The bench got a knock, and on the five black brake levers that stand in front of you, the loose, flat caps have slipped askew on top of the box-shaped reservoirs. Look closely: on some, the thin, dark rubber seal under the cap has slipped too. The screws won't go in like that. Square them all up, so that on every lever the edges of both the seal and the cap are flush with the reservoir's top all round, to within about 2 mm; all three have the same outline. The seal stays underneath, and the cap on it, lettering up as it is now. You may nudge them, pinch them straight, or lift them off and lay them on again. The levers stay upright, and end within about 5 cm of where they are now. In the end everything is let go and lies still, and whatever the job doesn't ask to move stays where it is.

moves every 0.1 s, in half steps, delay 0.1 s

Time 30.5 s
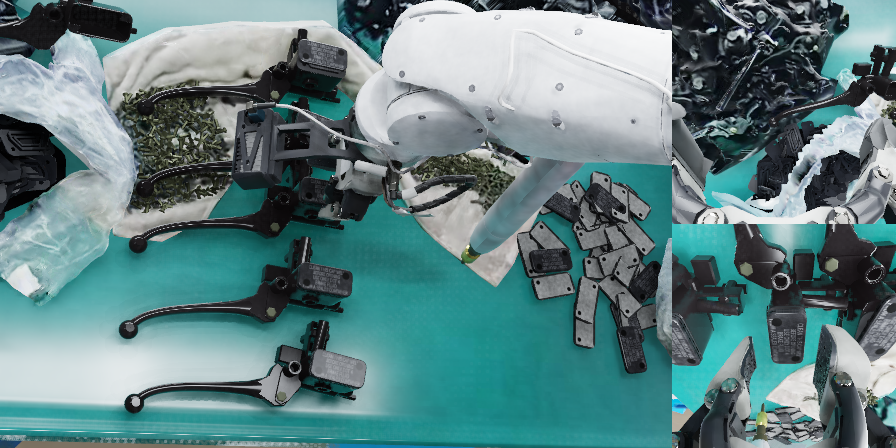C561 R572696335500600501503499600048e609573300 L470659351502559581600500498121e469649225

hold
hold
hold
R499488502500498500513
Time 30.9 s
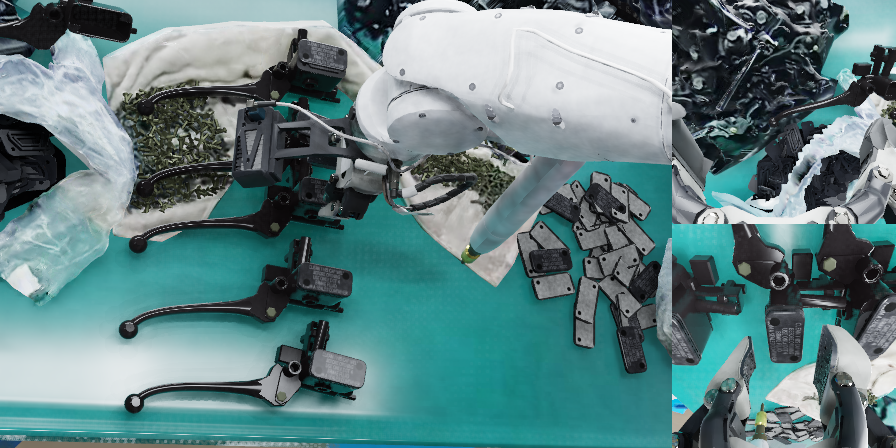C561 R572696335500600501503499600048e609572300 L470659351502559581600500498121e469649225

R499478504500496500513
R498456529500494500508
R499440552500492500500
R497466575504496501500
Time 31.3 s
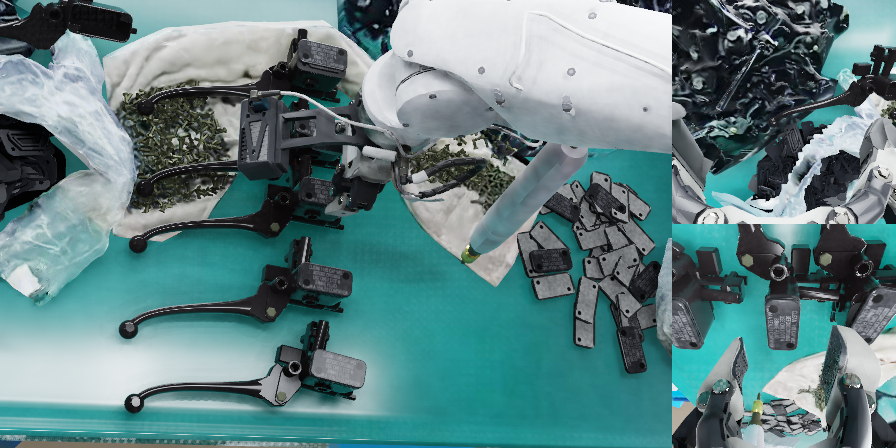C561 R573689339501600499499501600060e608572300 L470659351502559581600500498121e469649225

R496502579504496501500
R498524554
R498524535
R499514515
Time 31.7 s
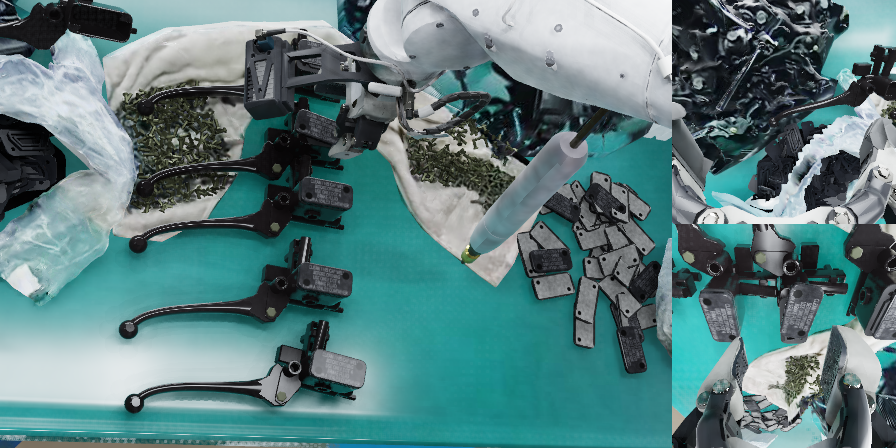C561 R572690351500600500497500600060e606576300 L470659351502559581600500498121e469649225

R500504506
hold
hold
hold
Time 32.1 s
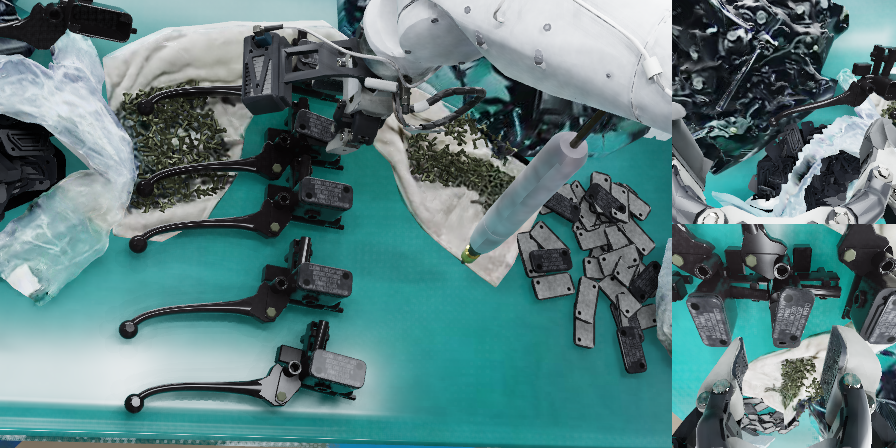C561 R572690351500600500497500600060e605579300 L470659351502559581600500498121e469649225

hold
R500518500
R497536501
R499546497
R498546499
R500534500
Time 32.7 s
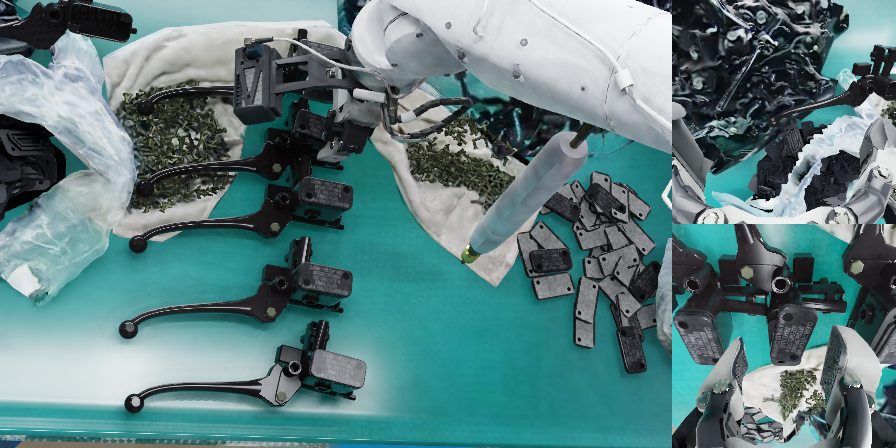C561 R571698352500600501497499600060e603584301 L470659351502559581600500498121e469649225

R500524500
R500510500500502500485
R500504500500502500485e486496497
R500500500500500500484e484492498
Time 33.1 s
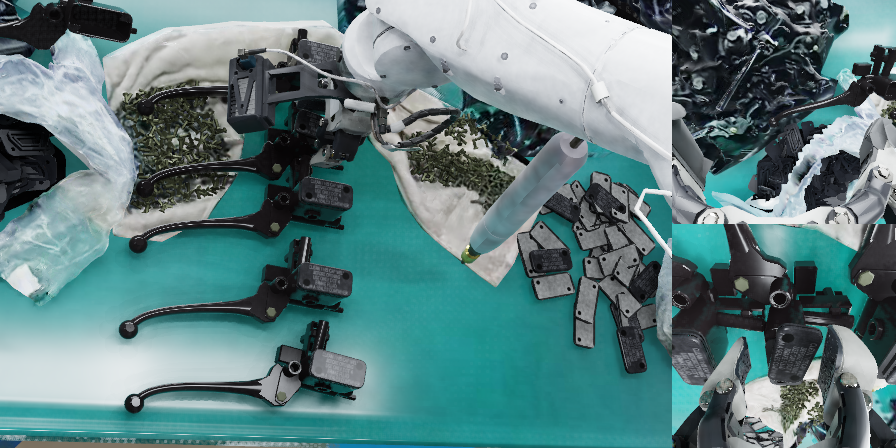C561 R571701351499600500498500600047e602587301 L470659351502559581600500498121e469649225

R503498503501498498492
R501498503500500500490
R499500502502502501493
R500500500500500500490
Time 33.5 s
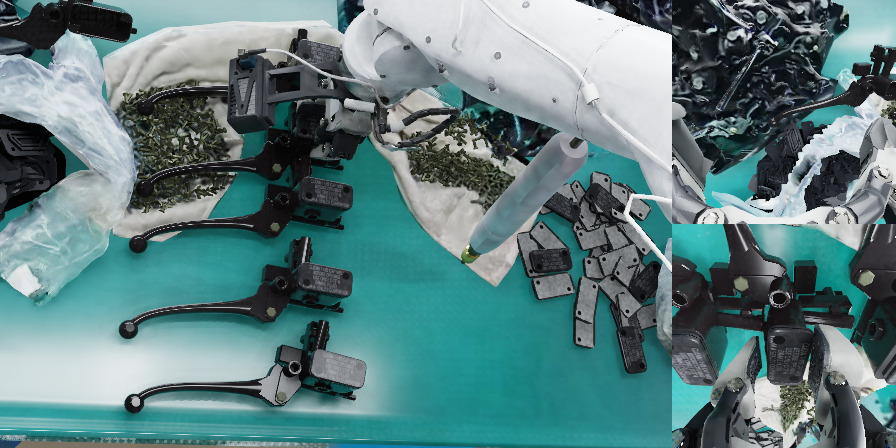C561 R571701352500600501497499600034e600587300 L470659351502559581600500498121e469649225

R501500498500500500493
hold
Re492496499
R500500500500500500527e490496499
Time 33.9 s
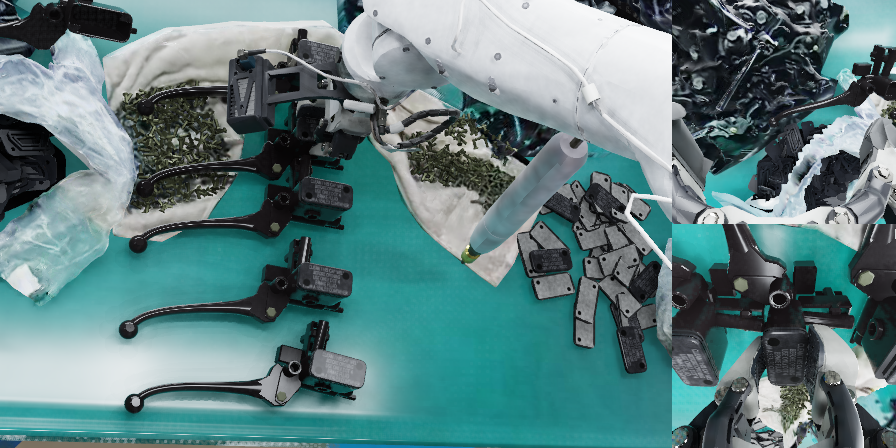C561 R571701352500600501498499600030e600586300 L470659351502559581600500498121e469649225

R500498500500500500527
R500488500500490500518
R499478502500478500500
R501470503500450500500
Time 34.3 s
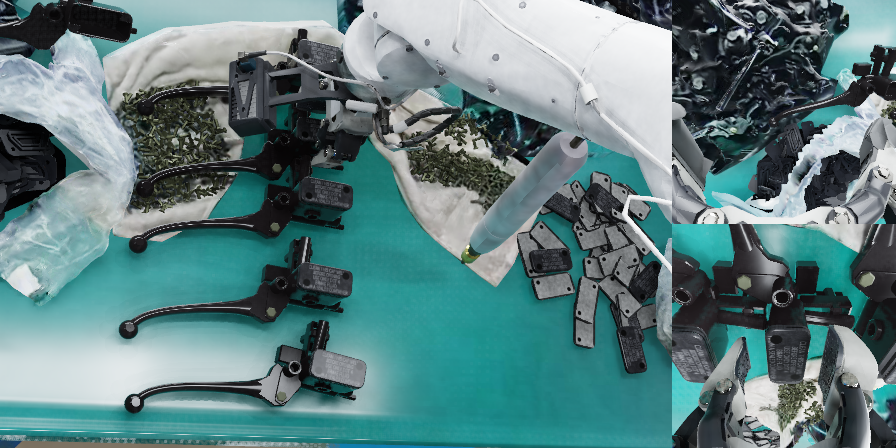C561 R571699351500600500489500599056e599584300 L470659351502559581600500498121e469649225

R502466501500428500500
R503474499500412500536
R502484501500400500536
R503500497500392500524
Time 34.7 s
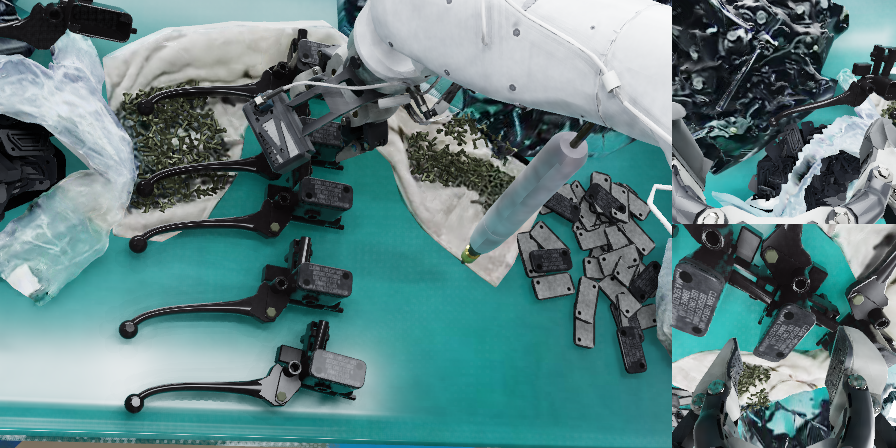C561 R571695352499600501436499577087e599580300 L470659351502559581600500498121e469649225

R505510498501382498506e476496496
R507524492499392497500e472510494
R509532493498410495500
R508530496499442497500
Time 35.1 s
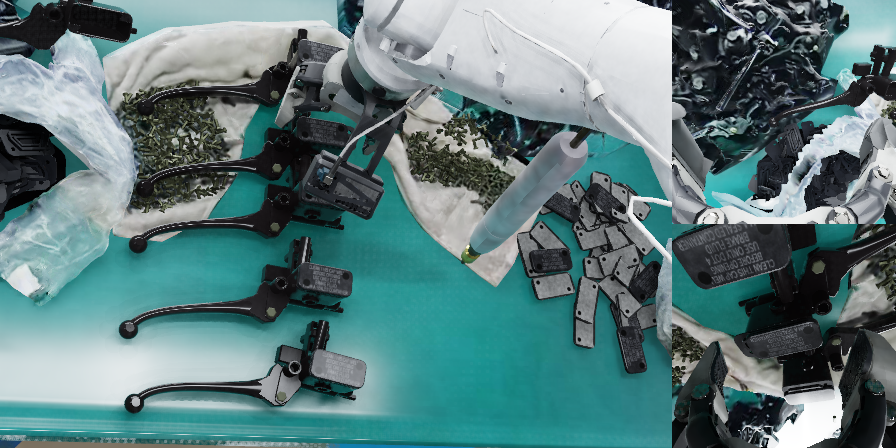C561 R572698352499600501401499513092e596580299 L470659351502559581600500498121e469649225

R503522499499464497500
R503512499500484500500
R500504500
hold
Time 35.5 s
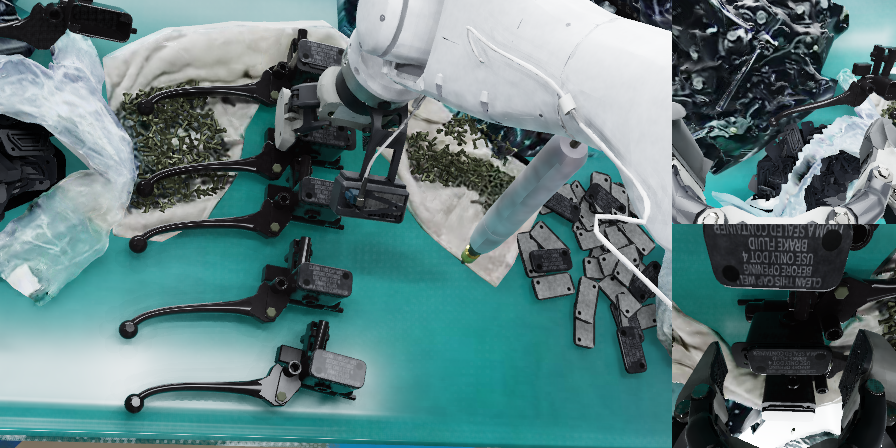C561 R572701352499600500400499497092e594583299 L470659351502559581600500498121e469649225

hold
hold
R500500500500500500490
R500502500500500500490
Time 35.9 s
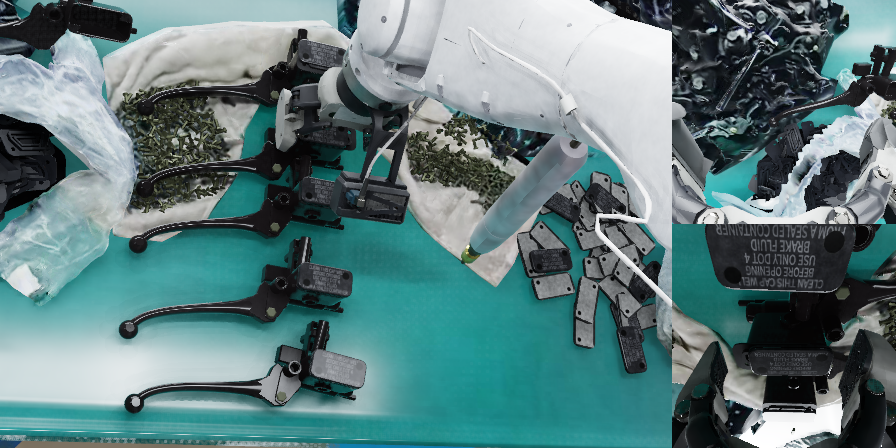C561 R572701352499600500400499498089e594583299 L470659351502559581600500498121e469649225

R500502500500500500487
R500502500500500500493
R500500500500500500490
R500500500500500500493
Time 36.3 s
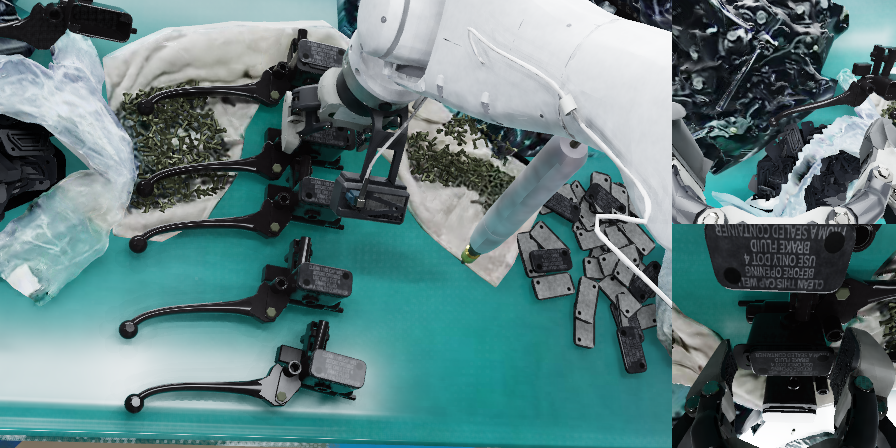C561 R572701352499600500400499498075e594583299 L470659351502559581600500498121e469649225

R500500500500500500489
R500498500500500500493
R500498500500500500490
R500498500500500500493
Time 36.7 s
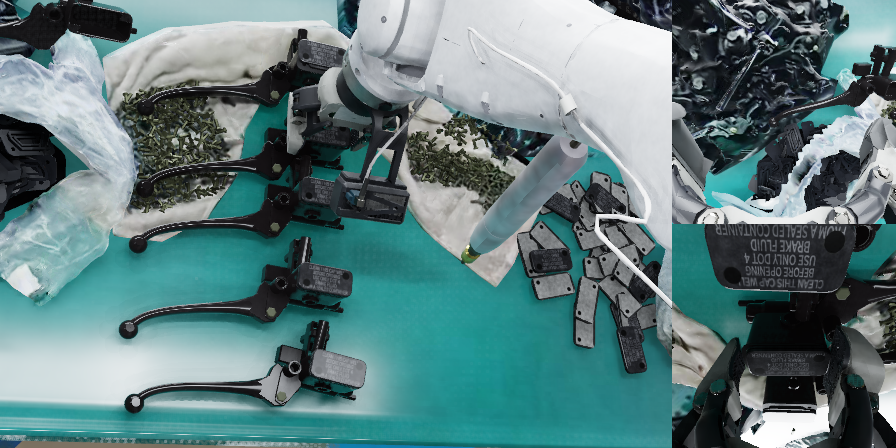C561 R572701352499600501400499498063e594583299 L470659351502559581600500498121e469649225

R500500500500500500495
hold
hold
hold
R500500500500500500518
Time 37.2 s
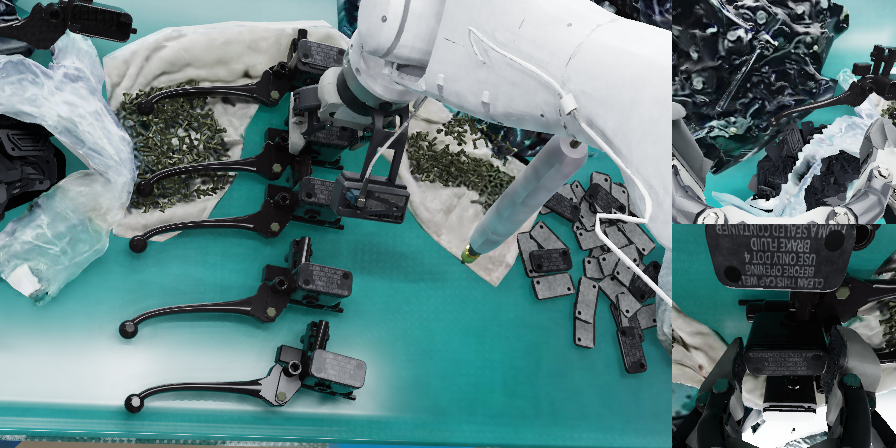C561 R572701352499600501400499498061e594583299 L470659351502559581600500498121e469649225

R500500500500500500518
R500500500500500500513
hold
hold
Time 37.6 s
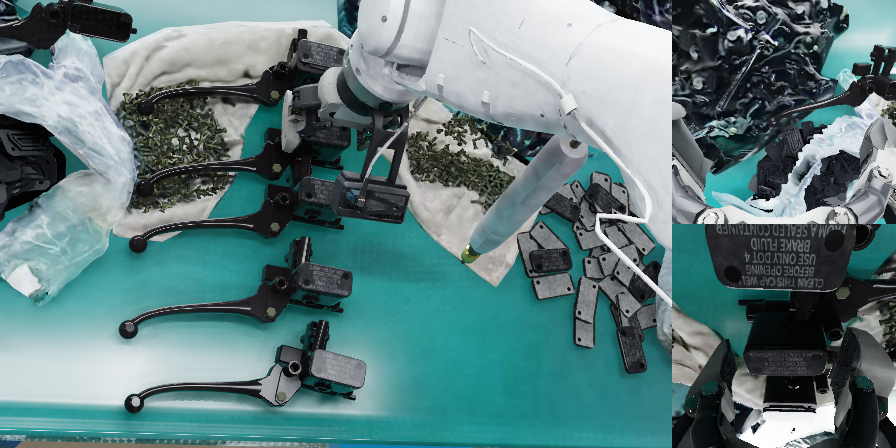C561 R572701352499600501400499498078e594581299 L470659351502559581600500498121e469649225

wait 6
R499468502503500499500
R499434504506500500500
R496422528513502500500
R497430545516502502500
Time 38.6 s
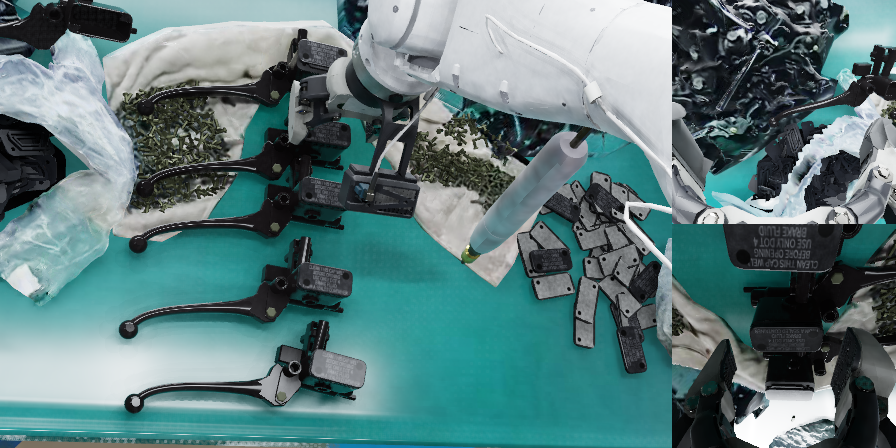C561 R572692354499600505400500498078e594576298 L470659351502559581600500498121e469649225

R495460568517502500500
R494484583517502500500
R496508577515502499500
R499522563513502500500
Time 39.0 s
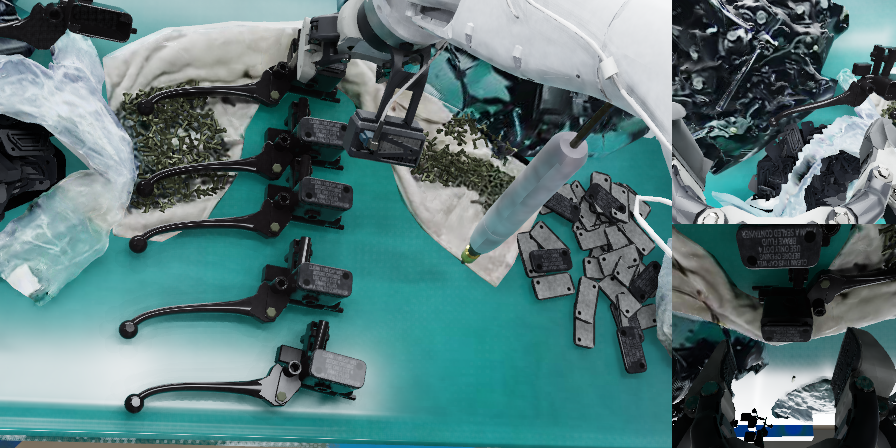C561 R571687369499599517400499500078e594577298 L470659351502559581600500498121e469649225

R498524542509502499500
R499522527
R498512512
R501506504
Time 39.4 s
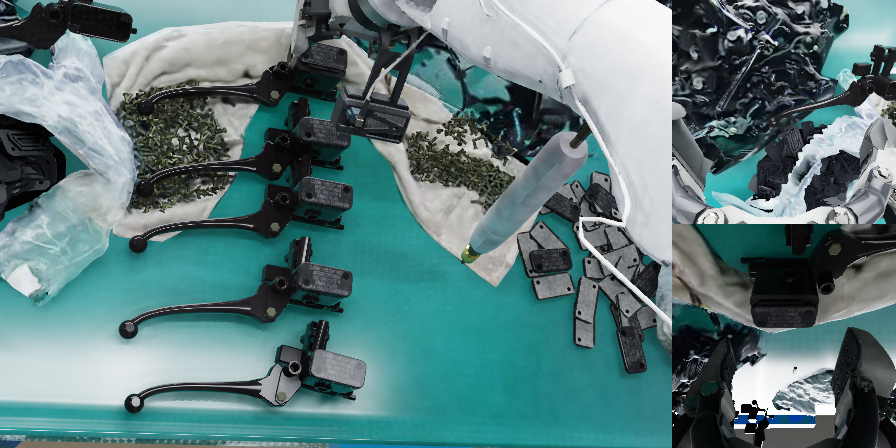C561 R571691375500598520400499501078e593586299 L470659351502559581600500498121e469649225

hold
hold
hold
R500512500
R502522501
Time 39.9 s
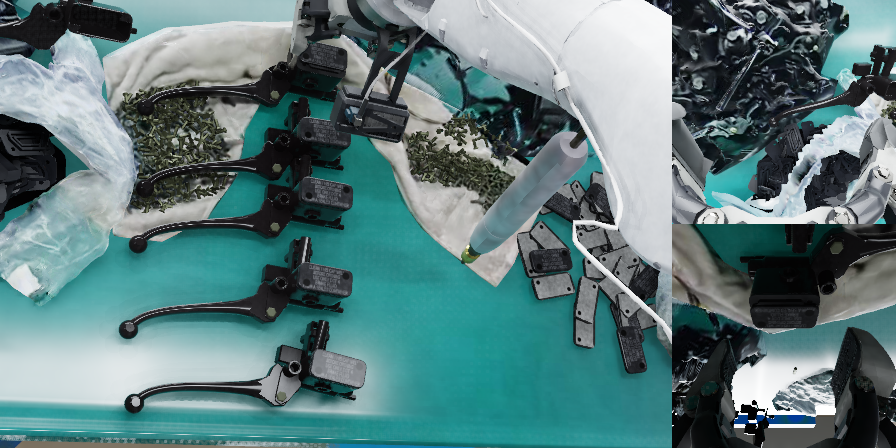C561 R571691375500598521400500500078e593588299 L470659351502559581600500498121e469649225

R503526499
R500524500
R500518500502500501494
R500514500502500501494
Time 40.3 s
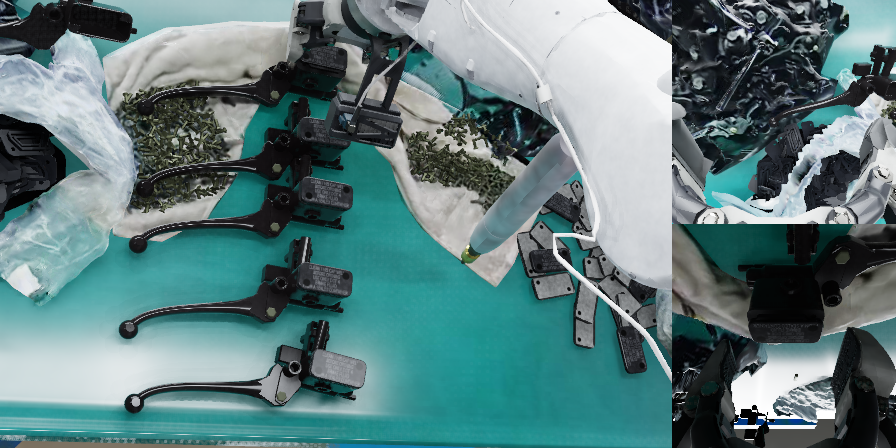C561 R571696375500598521400500501077e593592298 L470659351502559581600500498121e469649225

R499506497500500500487
R498502499499500502490
R498500499499500502481
R500500500500500500486
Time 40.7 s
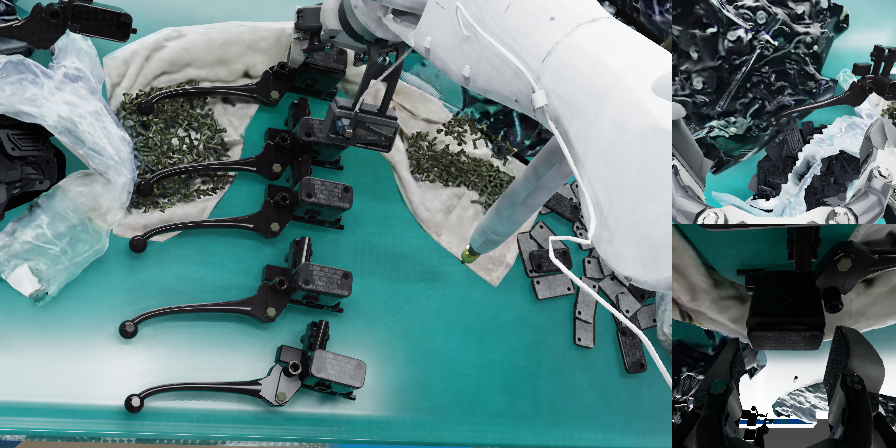C561 R571696375500598521400500500059e593592298 L470659351502559581600500498121e469649225

R500500500500500500491
hold
R500498500
R501496498
R500496494500500500507
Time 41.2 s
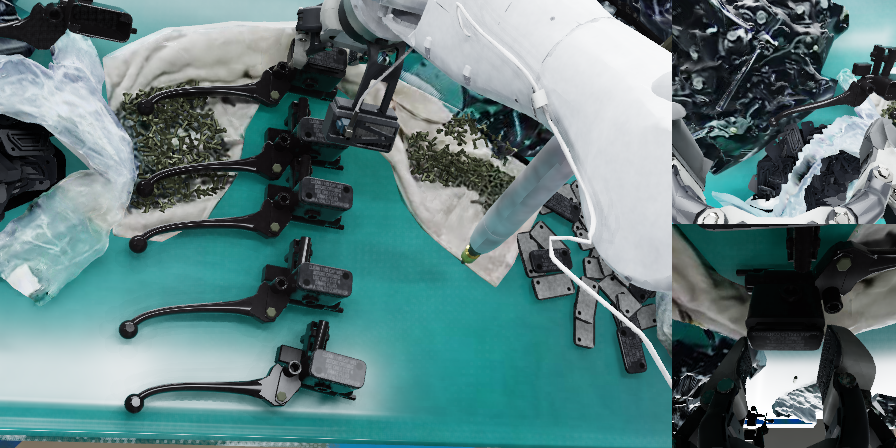C561 R571696375500598521400500500054e593592298 L470659351502559581600500498121e469649225

R499498491
R498500493
R499500496
hold
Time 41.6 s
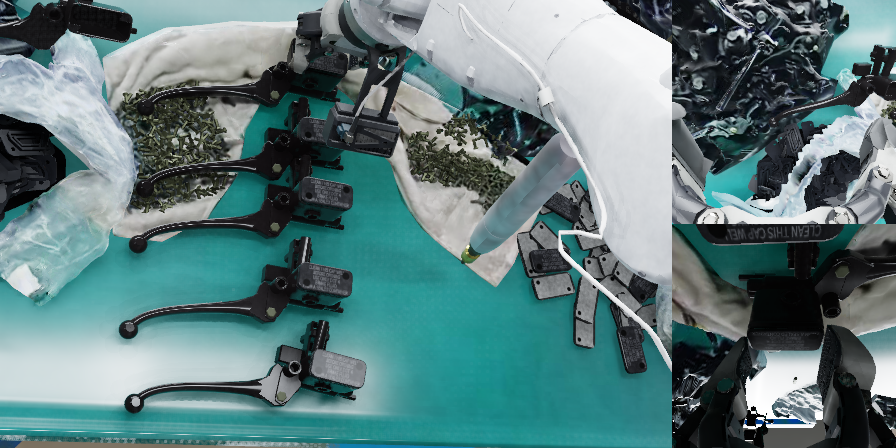C561 R571696374500598521400500500054e593590299 L470659351502559581600500498121e469649225

hold
hold
hold
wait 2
R500500500500500500521
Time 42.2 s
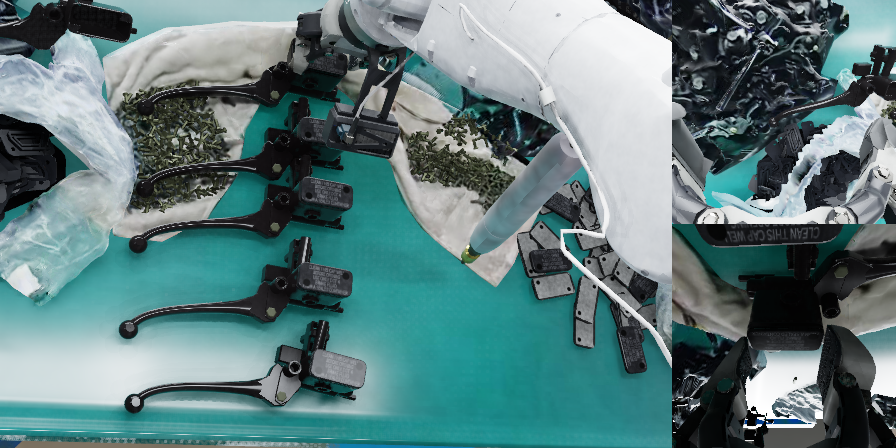C561 R571696373500598521400500500054e593590299 L470659351502559581600500498121e469649225

R500500500500500500521
R500500500500500500515
hold
hold
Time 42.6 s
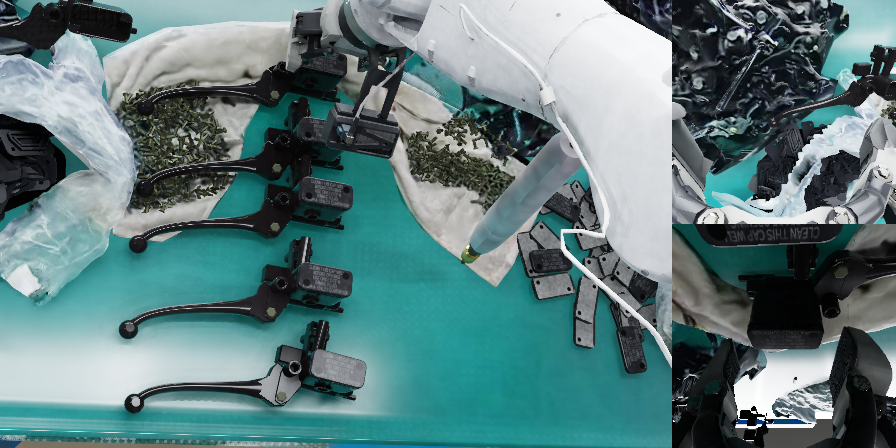C561 R571696373500598521400500500074e593588299 L470659351502559581600500498121e469649225

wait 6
R499476497
R499450496
R500418487
R500402475
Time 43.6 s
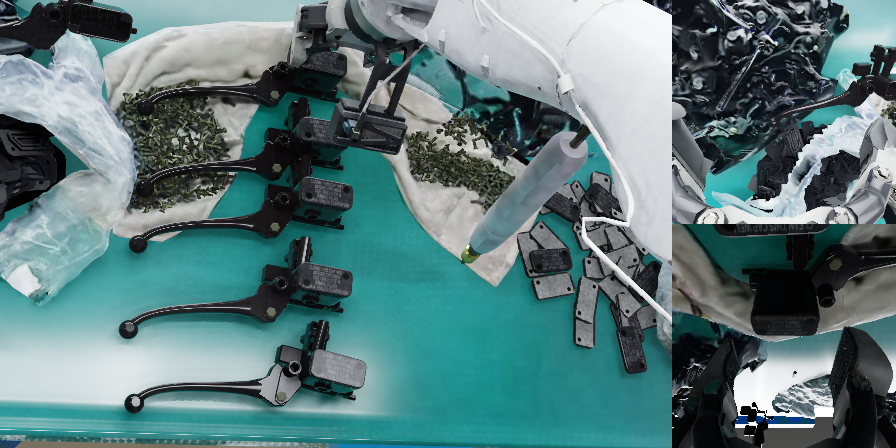C561 R571688372500598521400500500074e593579298 L470659351502559581600500498121e469649225

R499402461
R498410453
R499436455
R499454466
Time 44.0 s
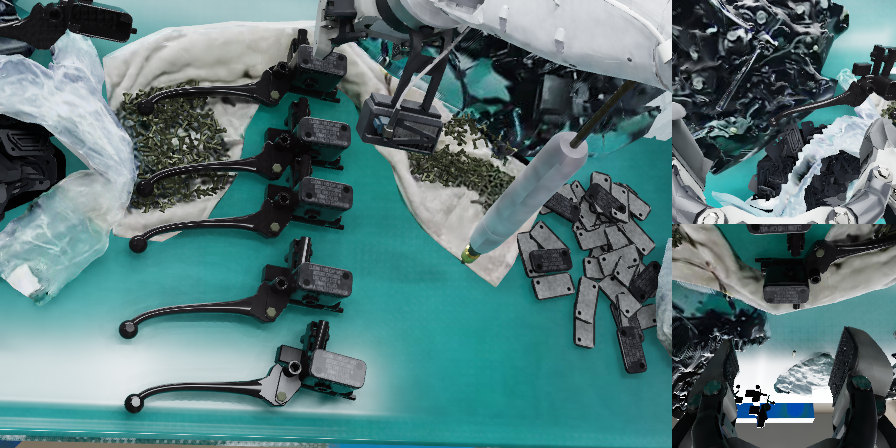C561 R571671363500598521400500500074e595561294 L470659351502559581600500498121e469649225

R502480482
R501492496
hold
hold
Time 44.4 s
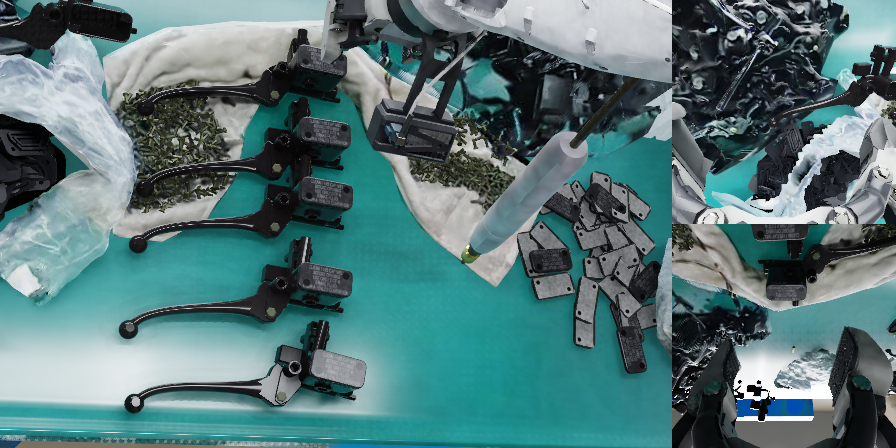C561 R571669361500598521400500500074e595556292 L470659351502559581600500498121e469649225

hold
hold
hold
hold
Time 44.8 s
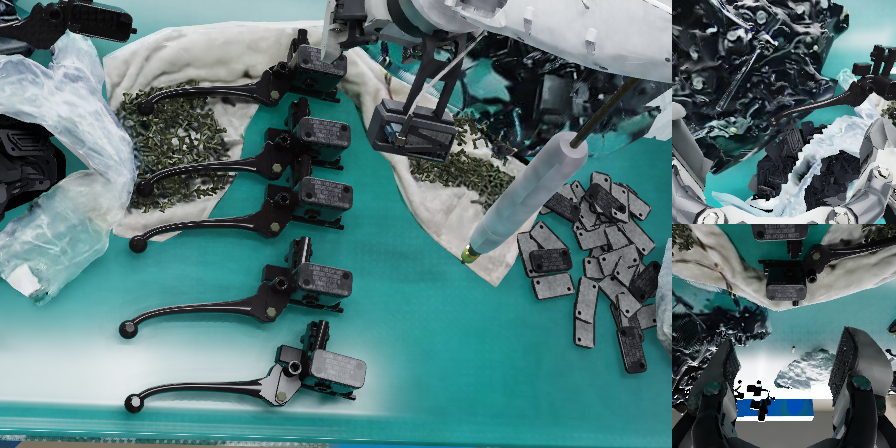C561 R571669361500598521400500500074e595556292 L470659351502559581600500498121e469649225

hold
hold
hold
hold
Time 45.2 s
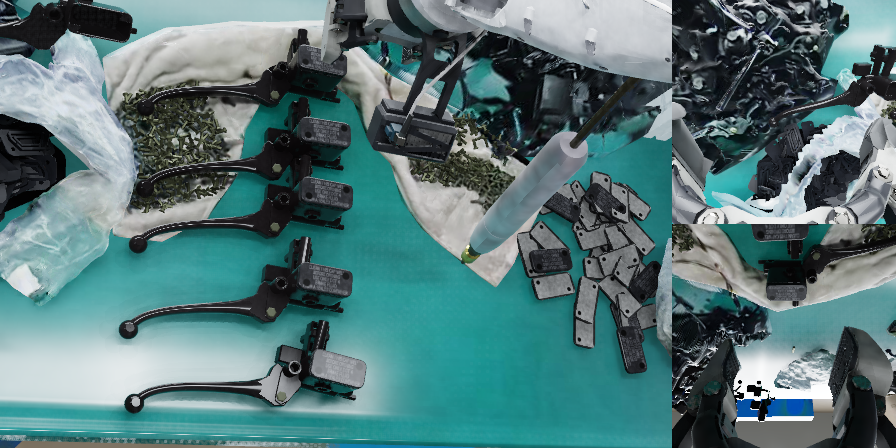C561 R571669361500598521400500500074e595556292 L470659351502559581600500498121e469649225

hold
hold
hold
hold
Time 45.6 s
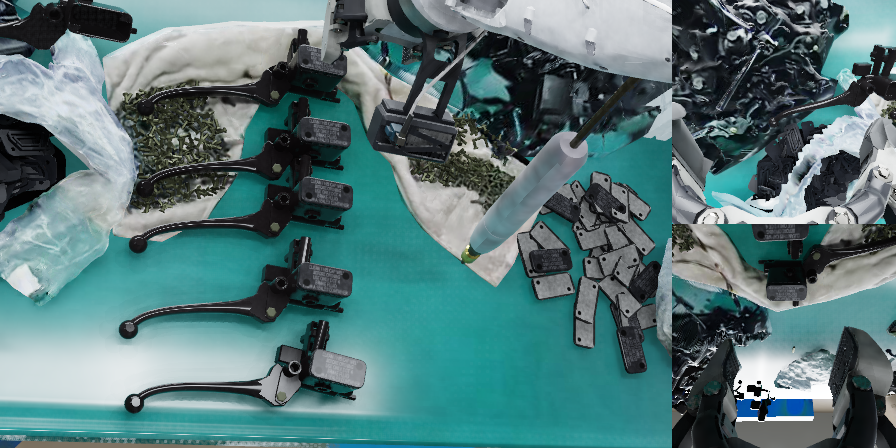C561 R571669361500598521400500500074e595556292 L470659351502559581600500498121e469649225

done
